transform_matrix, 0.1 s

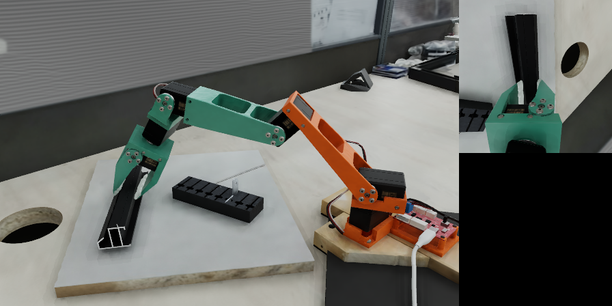R 284 -6 56, 49 -5 -87, 86 22 47, 17. Camera 53 400 298, 22 -88 -42, -97 -23 -1
matrix: -0.172 0.856 0.487 0.284 0.973 0.224 -0.049 -0.006 -0.151 0.466 -0.872 0.056; gripper: 0.017

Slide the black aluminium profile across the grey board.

matrix: -0.169 0.845 0.508 0.285 0.973 0.225 -0.050 -0.006 -0.157 0.486 -0.860 0.058; gripper: 0.000
